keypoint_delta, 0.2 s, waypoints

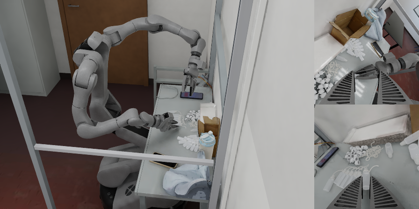R 125 1204 1527, 63 54 55, 32 47 -83, 17. L 190 1003 1603, -24 66 -71, -74 -60 -31, 60. Camera 1231, 0 56 83, 100 0 0

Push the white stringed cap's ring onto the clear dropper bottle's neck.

R500502498504507488496494511 L500500500497497498503502501
